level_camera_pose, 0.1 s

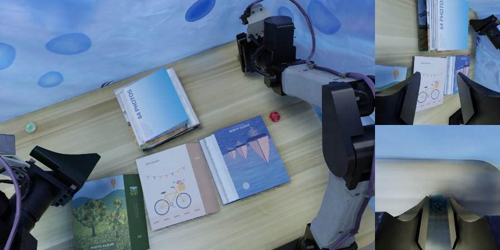R 152 744 456, -30 62 73, 93 0 38, 26. L -206 586 117, 27 51 82, 61 -75 26, 54. Camera 762, -1 95 32, 100 1 0
R538686364470562573593500538026 L448647279527551582561425526054

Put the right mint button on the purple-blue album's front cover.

R539686363472565571593500537012 L448646280527550582561425526055
